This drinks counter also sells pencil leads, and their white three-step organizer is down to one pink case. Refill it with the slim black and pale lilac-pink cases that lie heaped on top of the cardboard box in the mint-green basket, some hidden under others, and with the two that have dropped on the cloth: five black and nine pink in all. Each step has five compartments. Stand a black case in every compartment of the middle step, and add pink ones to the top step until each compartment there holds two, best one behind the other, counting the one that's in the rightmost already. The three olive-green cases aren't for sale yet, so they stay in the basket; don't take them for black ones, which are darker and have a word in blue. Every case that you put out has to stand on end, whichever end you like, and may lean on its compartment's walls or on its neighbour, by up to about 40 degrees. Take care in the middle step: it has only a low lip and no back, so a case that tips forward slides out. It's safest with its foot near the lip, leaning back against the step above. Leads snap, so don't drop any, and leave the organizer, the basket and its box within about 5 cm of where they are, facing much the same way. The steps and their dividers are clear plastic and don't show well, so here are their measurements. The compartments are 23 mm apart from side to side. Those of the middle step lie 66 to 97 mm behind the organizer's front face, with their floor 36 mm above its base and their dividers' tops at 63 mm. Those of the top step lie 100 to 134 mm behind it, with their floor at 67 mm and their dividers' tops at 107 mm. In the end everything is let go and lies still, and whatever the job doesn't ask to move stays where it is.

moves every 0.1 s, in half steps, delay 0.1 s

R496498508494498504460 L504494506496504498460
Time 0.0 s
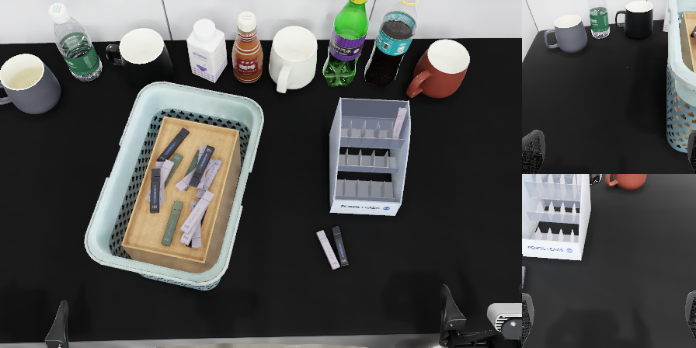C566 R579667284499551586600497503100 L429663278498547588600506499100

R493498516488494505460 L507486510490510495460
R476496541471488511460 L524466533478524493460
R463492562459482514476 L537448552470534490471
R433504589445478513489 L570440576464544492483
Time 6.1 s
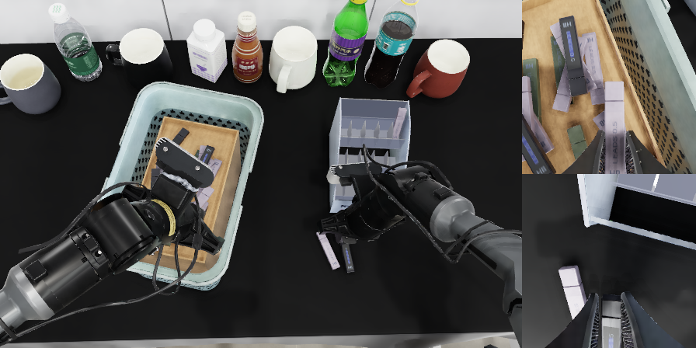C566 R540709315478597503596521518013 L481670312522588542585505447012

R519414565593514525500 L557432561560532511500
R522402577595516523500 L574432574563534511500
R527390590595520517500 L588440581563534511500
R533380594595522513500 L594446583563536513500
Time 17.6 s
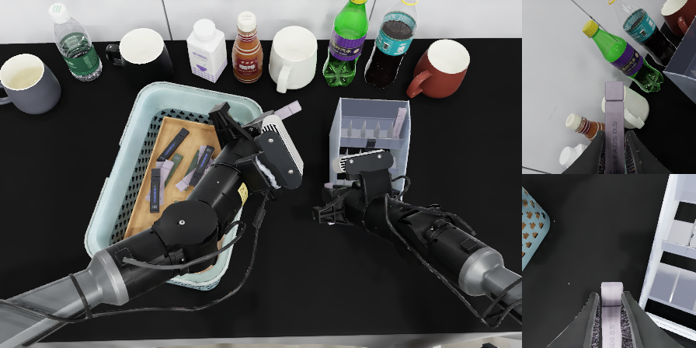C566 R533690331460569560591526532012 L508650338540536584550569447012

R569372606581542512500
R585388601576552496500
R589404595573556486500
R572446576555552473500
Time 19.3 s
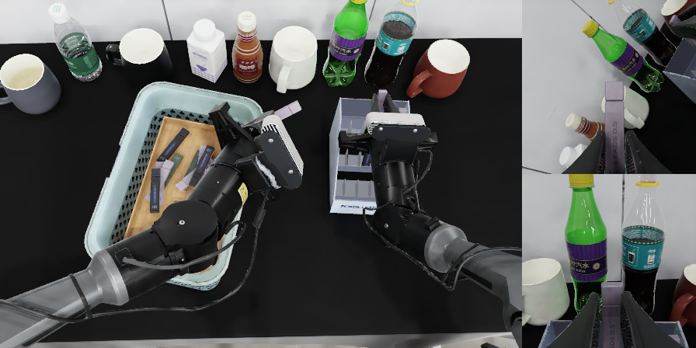C566 R552669359500512599600502500012 L508650338540536584550569447012

hold
hold
R500510500
R498520500
R498532500
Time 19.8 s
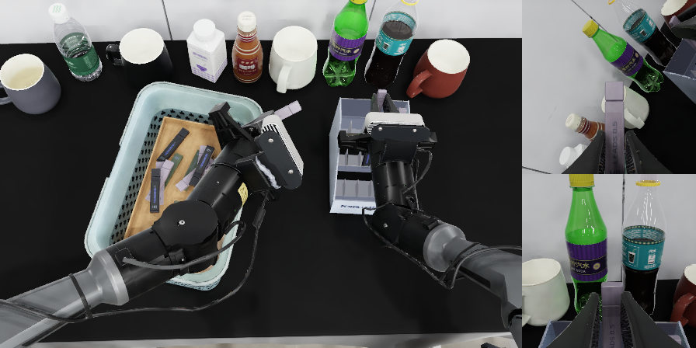C566 R552669359500512599600502499012 L508650338540536584550569447012

R500540496
R500550494
R500558494
R500552494
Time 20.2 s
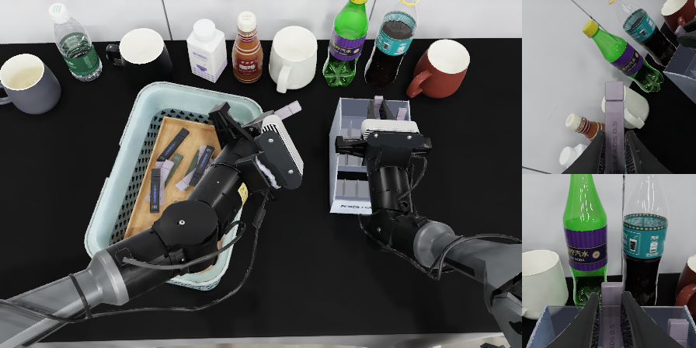C566 R552675360501512599600502499013 L508650338540536584550569447012

R500544492
R502526494
R502514494
R502508494
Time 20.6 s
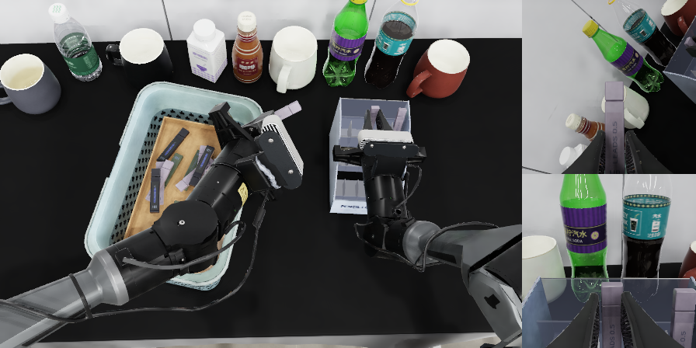C566 R551681359500512599600502499013 L508650338540536584550569447012

R502506494
R502508494
R502508494
R502506496
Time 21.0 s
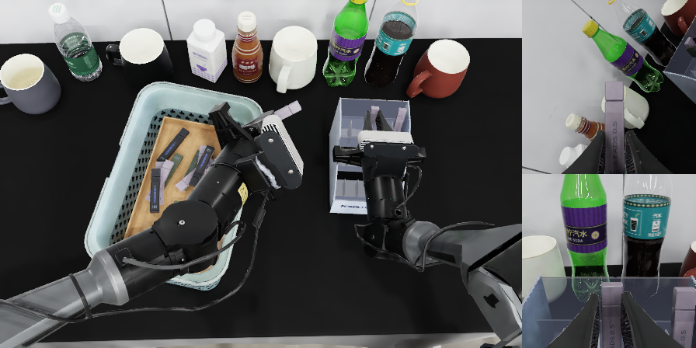C566 R552681359500512599600502499013 L508650338540536584550569447012

R500504498
hold
hold
hold
R500500500500500500514
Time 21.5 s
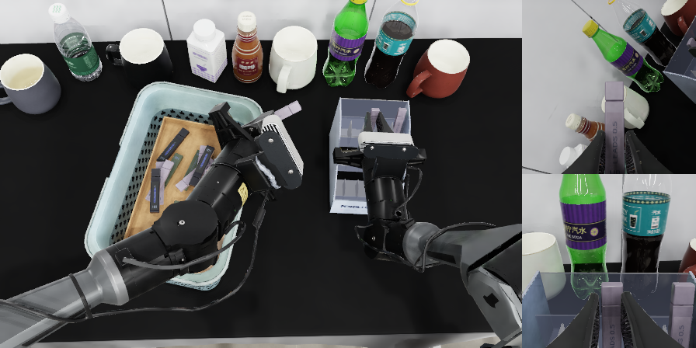C566 R552682359500512599600501499013 L508650338540536584550569447012

R500500500500500500507
R500498500
hold
R500486502
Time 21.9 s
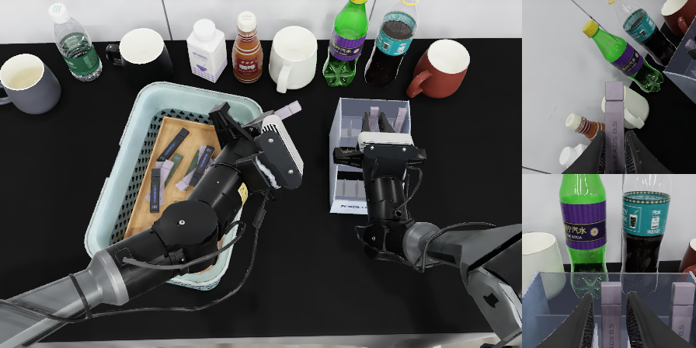C566 R552682359500512599600501499020 L508650338540536584550569447012

R502472506
R504476502487496513500
R508486498474494529500
R505496490462490546500
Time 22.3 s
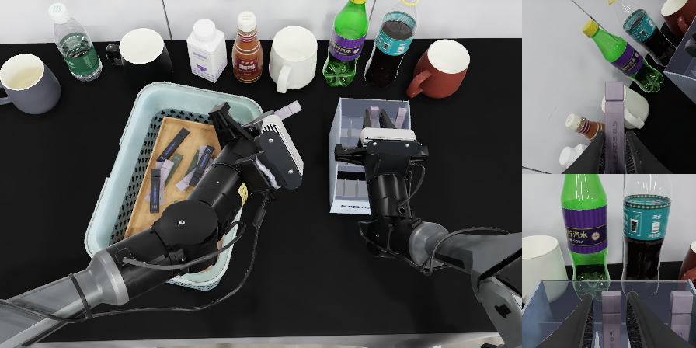C566 R552680359499516599600505500020 L508650338540536584550569447012

R495498484453488560500
R481484479447488565500
R471470476444488567500
R459448472443490565514
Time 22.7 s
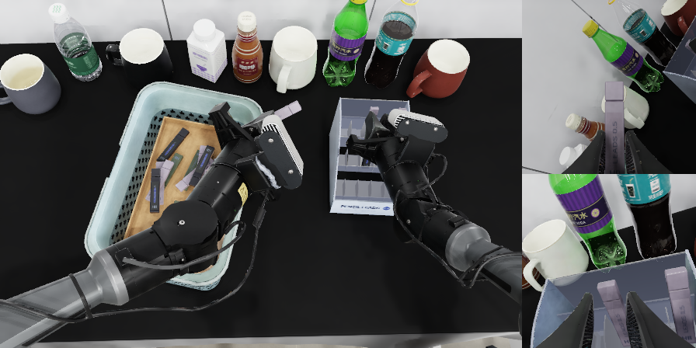C566 R552679356486538591593537499020 L508650338540536584550569447012

R454432470441494565514
R442410463439496561508
R438396461435502559500
R428386454431502550500
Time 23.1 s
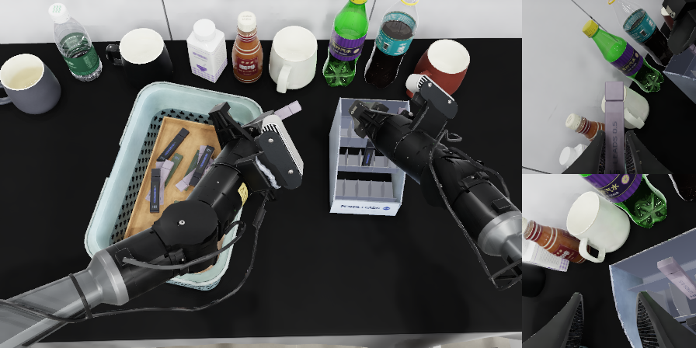C566 R543668353465557575573566484034 L508650338540536584550569447012

R421382450429502546500
R420404452432502537500
R422428452437500527500
R440456461453498516500
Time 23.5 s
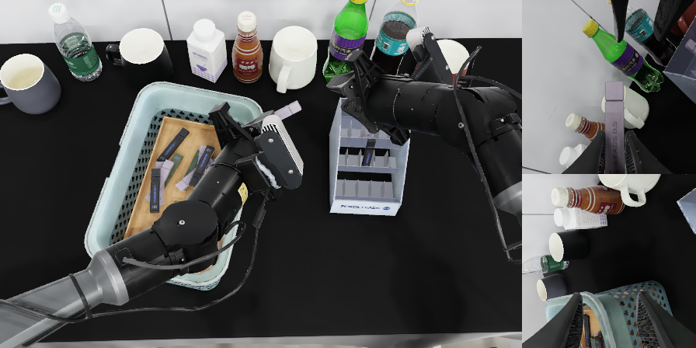C566 R531648348450568553554573457034 L508650338540536584550569447012

R458474468465498510500
R477488479482498505500
R487494487490498501500
R492494492
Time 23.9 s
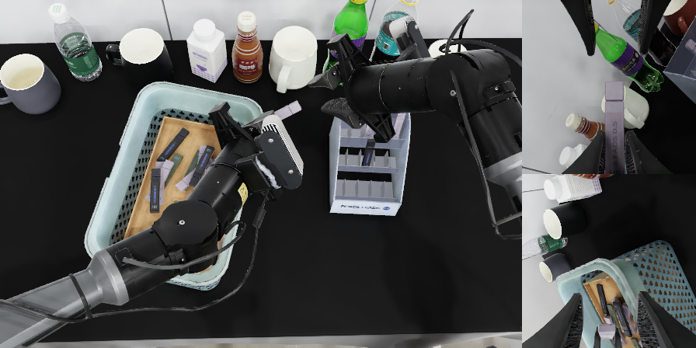C566 R524644344447574542550567445034 L508650338540536584550569447012

R494494492
R496496492
R496496492
R498496494
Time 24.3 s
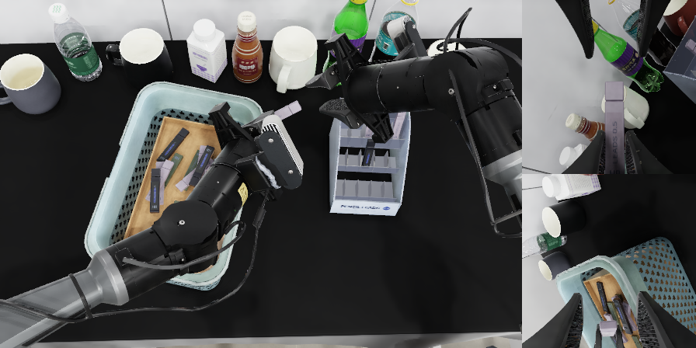C566 R524644344447574540550566444034 L508650338540536584550569447012

R500496496
R500498498
hold
hold
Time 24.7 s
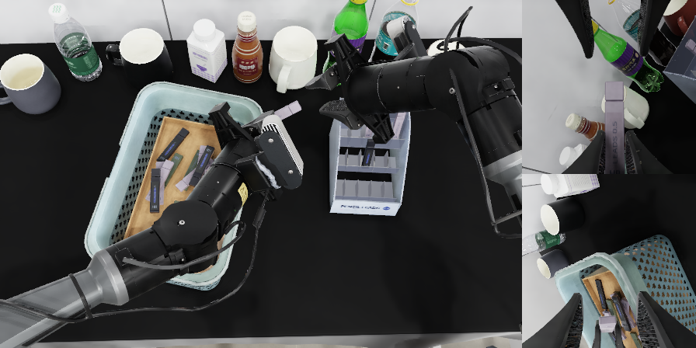C566 R524644343447575540550566444034 L508650338540536584550569447012

hold
R490502495
R482504491
R471508486
R467512486502500498500
R470514490
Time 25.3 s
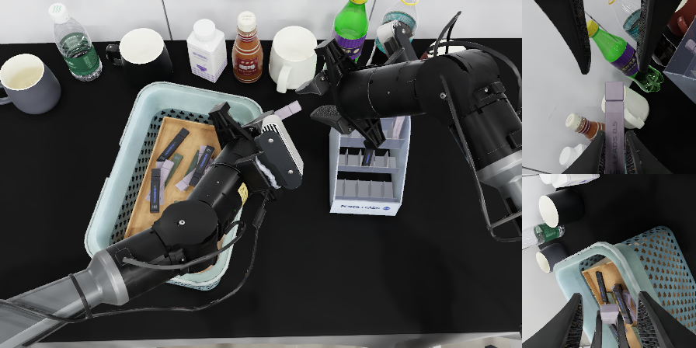C566 R520644341445575538551566444034 L508650338540536584550569447012

R474514495
R486510499
R496506504
R502504506
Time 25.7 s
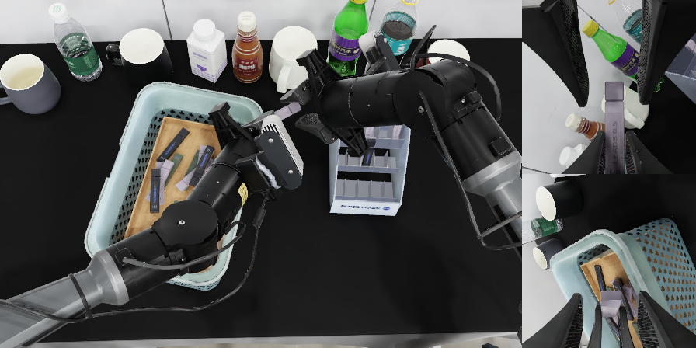C566 R515646339446575538551565444034 L508650338540536584550569447012

R504504506
R504504504
R504504506
R502504504
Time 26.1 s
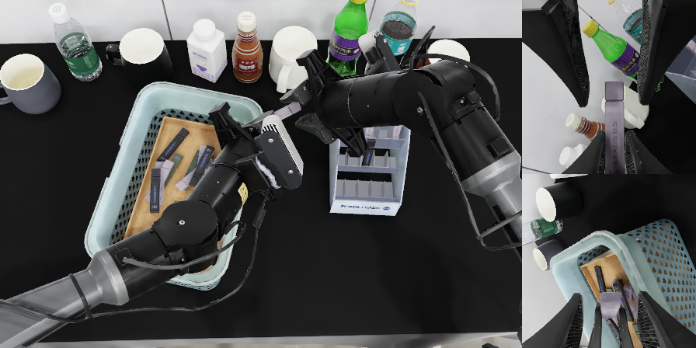C566 R515646339446575539551566444034 L508650338540536584550569447012

hold
hold
hold
hold
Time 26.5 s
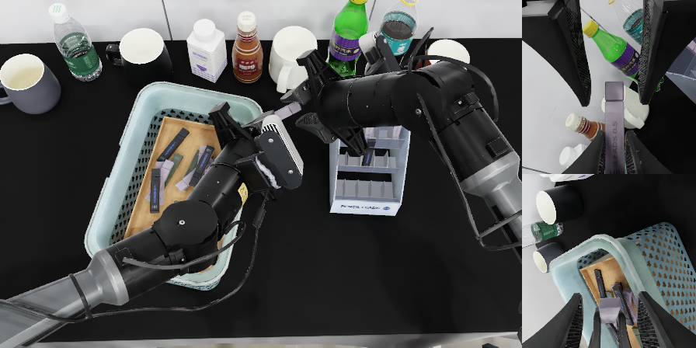C566 R516646340447575539551566444034 L508650338540536584550569447012

hold
R500498498500498500475
R500498500500500500475
R500498500500500500487
hold
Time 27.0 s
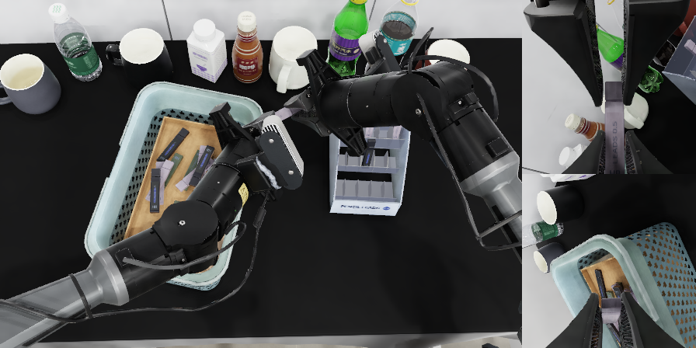C566 R516646340447575540551566445013 L509650338540536584549569447012

hold
hold
R500500498500498500506 L498500500500500500524
L498500498500500500524
R508498500502496494500 L492500494494496498515
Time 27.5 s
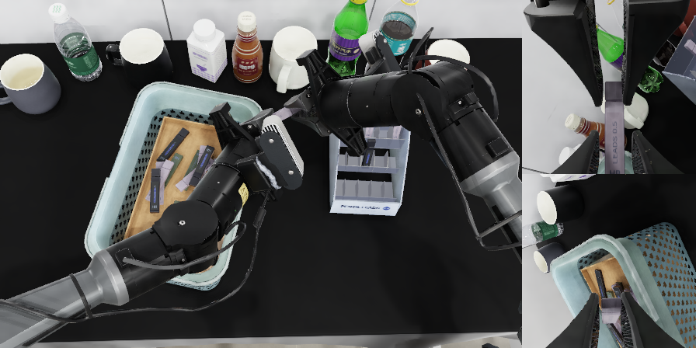C566 R516646340447575540551566445013 L509650338540536584549569447028

R516496505505494488500 L485502489490490493500
R537494516513488477500 L458502468479474483500
R555498527520482465500 L430504450469460474500
R580518544527476449500 L392514428458446466500
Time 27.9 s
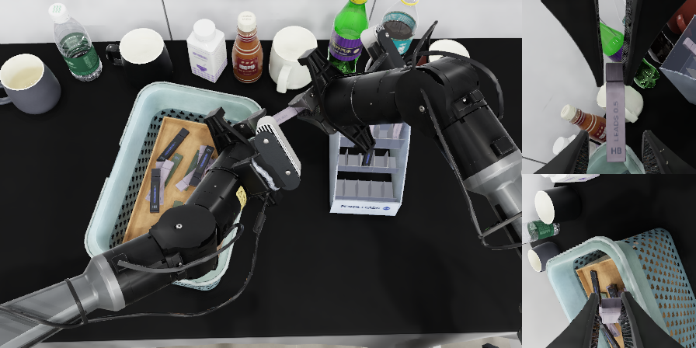C566 R517645340448576540556565448013 L507650336538539584554564446036

R595536557529472439500 L366526415450438463500
R599558565532470434500 L352538410446434461500
R597570569534468432500 L351544408446434461500
R579580566534468432500 L364556419446434461500
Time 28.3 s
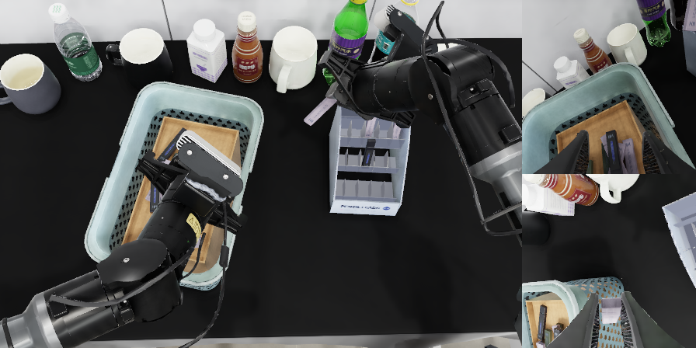C566 R533650348468583547583548471013 L485651322519555581584534458036

R563580565536468434500 L378562428446434461500
R539566554531472444500 L411564449452442465500
R520552541529476451500 L436562469458448470500
R501538528518484471500 L465550484469462478500
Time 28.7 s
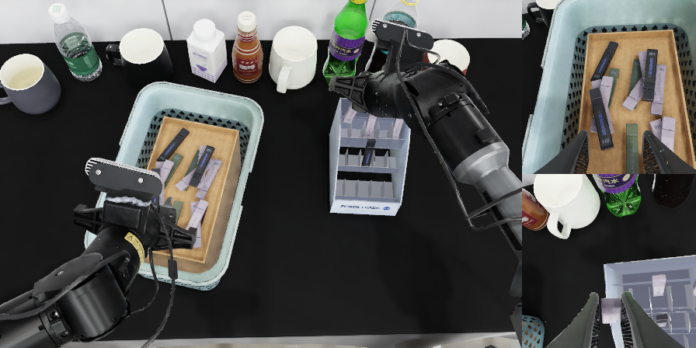C566 R543662357489581557598519492013 L467659311507573568599505485036

R493530522511492485500 L480540493479474487500
R493520516504498496500 L488526495488486493500
R493512510 L492520498492494500500
R496506506 L496516500
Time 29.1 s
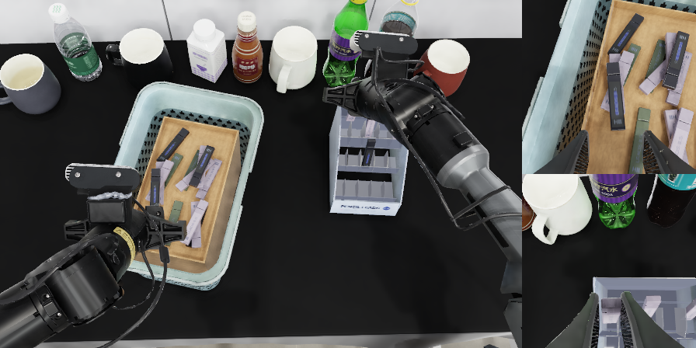C566 R543667360493579561600510498013 L464663310504580560600495499036

R496504504 L496512500
R496504504 L498512500
R496504504 L498512500
R498504504 L498510500
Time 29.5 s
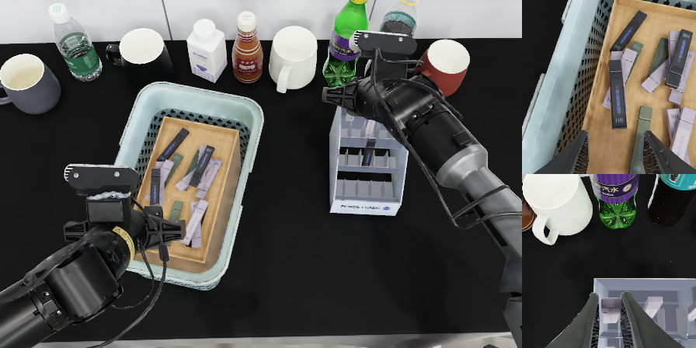C566 R543667360493579561599510498013 L464664310504580559600495500036

R500504502 L498508500
L500504500
hold
hold
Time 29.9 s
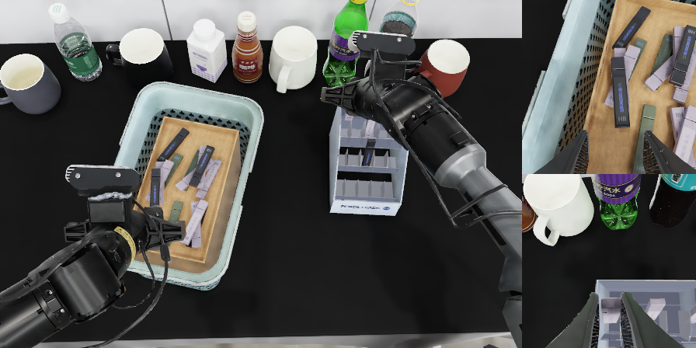C566 R542667360493579561599510498013 L463665310503581559600496500036

hold
R500506500 L502502508500498500491
R498512502 L503504514502498502491
R496516504498498500500 L506508534502494504495
R494516504 L509506553502492504500
R496524502 L509512557504490506500
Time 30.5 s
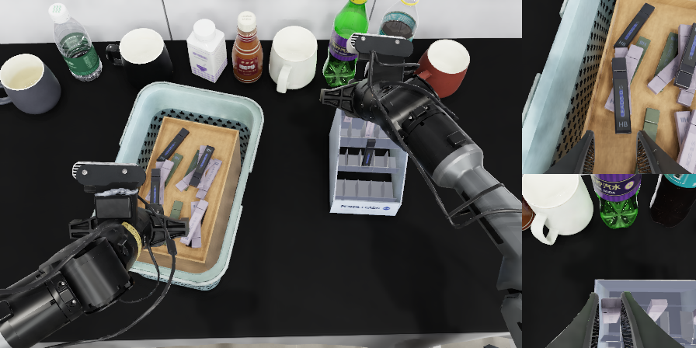C566 R542669361493579561599510498013 L464668312500582557600499502028

R498530498 L509516553506492506500
R500542498 L506516534506494504500
R500550498 L505512522506496500500
R500546500 L503508512506496498500
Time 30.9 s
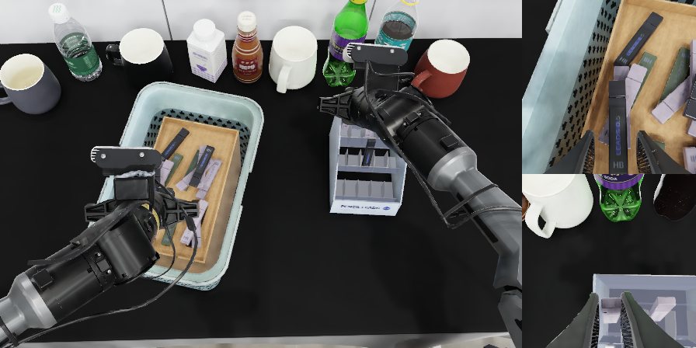C566 R542675360493580560600510499013 L465672319494582557600503505028

R500538500 L500510506
R500520502 L498506504
R500508502 L500500504
L500496504
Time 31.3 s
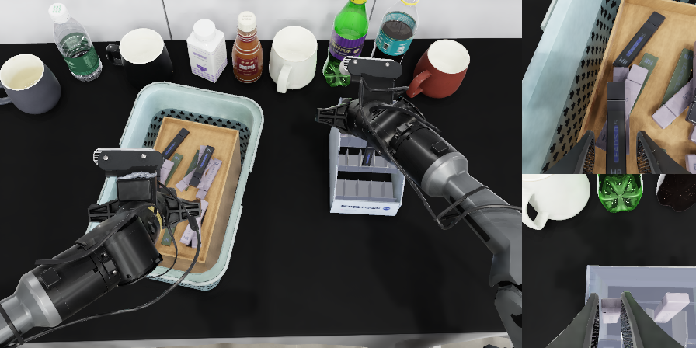C566 R542681360493579560600510499013 L465674319494581558600503506028

L500496504
L500496504
L500496504
L500496504
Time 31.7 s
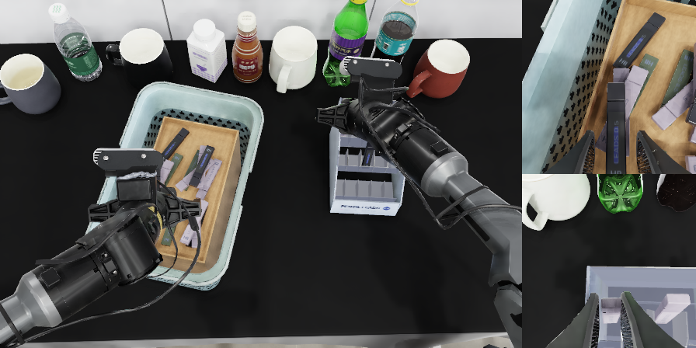C566 R542681360493579560599510499013 L465674320494581558600502507028

hold
hold
hold
R500500500500500500514
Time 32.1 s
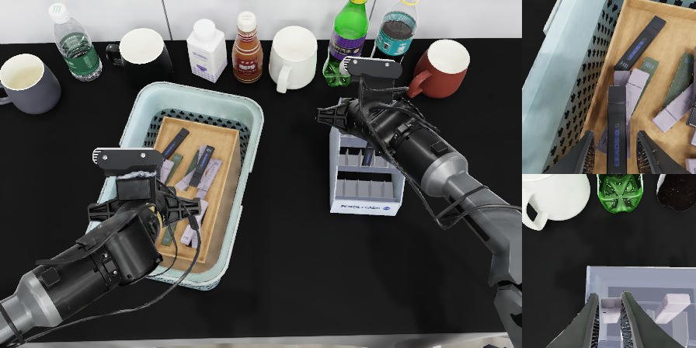C566 R542681360493579560599510499013 L465674320494581559600502507028

R500498500500500500506 L500496500
L500496500500500500481
L500496500500500500481
R502492500 L500496500500500500490
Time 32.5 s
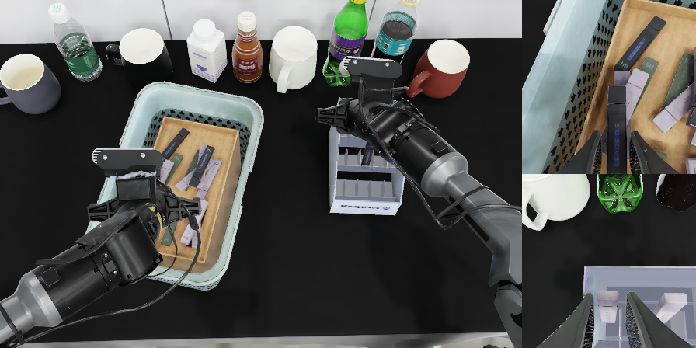C566 R542681360493579560600510499019 L465674320494581559600502507018

R502484502
R502470502496504506500 L500484500502502500500
R504458500493506512500 L500472500
R501448490487512523500 L506460502514518509505
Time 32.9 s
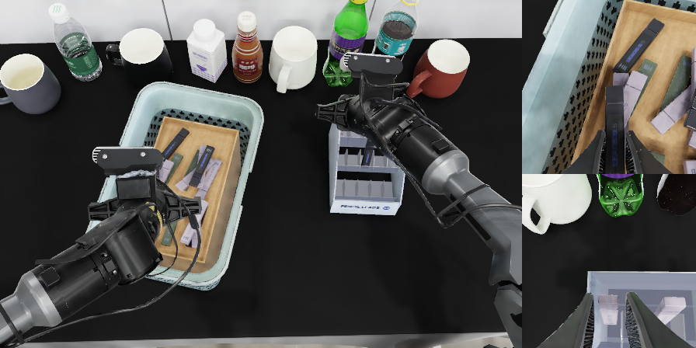C566 R542679361492579560599511499019 L465673320494580559600502507012

R497440478480518535500 L514452505523534517500
R488422465476522545500 L539444514537552526500
R480410457473524551500 L561440523544562530500
R471402448473524553526 L590442535548568531500
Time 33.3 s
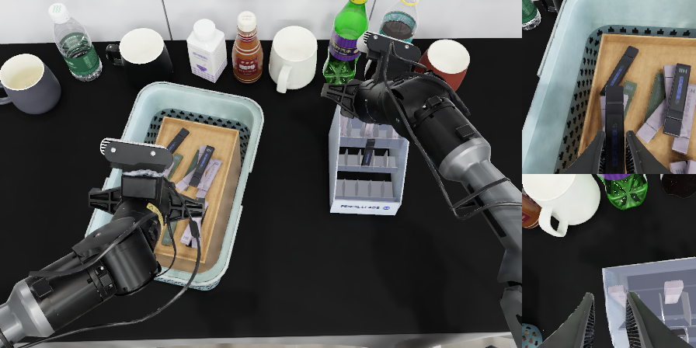C566 R540669359483583553595529486019 L469665322499571570599511490012

R465400444473526553526 L610442540548572533500
R459404442473526553514 L624448543548572533500
R455408442471526553500 L634450545548572533500
R451422445471526555500 L630452543548570531500
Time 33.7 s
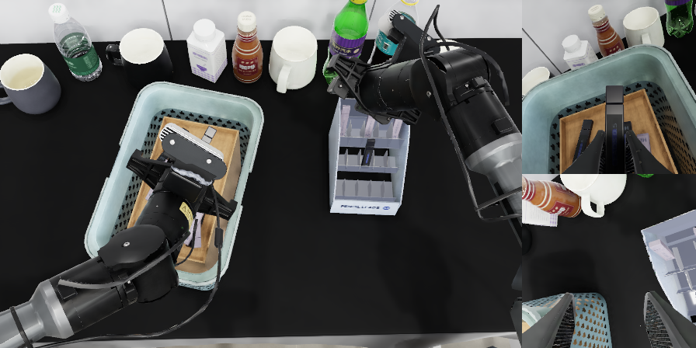C566 R535655352467583545580550467044 L486657330518553583585535460012

R451432447471526555500 L624456539548570531500
R452450455473524551500 L597464529545562526500
R456464464478522547500 L573470522539554524500
R457482472484514533500 L545480512527538517500
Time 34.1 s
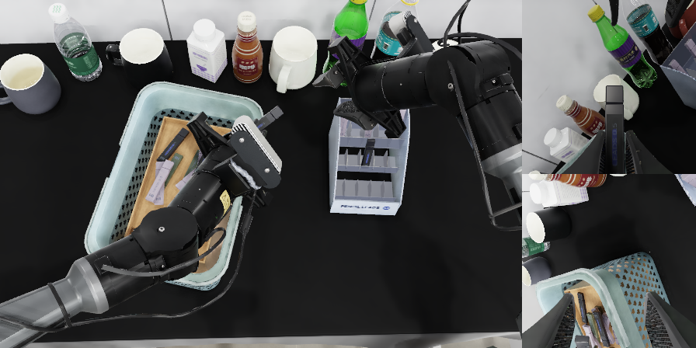C566 R528646345453579540560562449044 L503652336540538583561557445012

R455496476491508522500 L528486505519526511500
R455504480495504512500 L514490503510514505500
R457504480500500508500 L506494500504506502500
R469500484
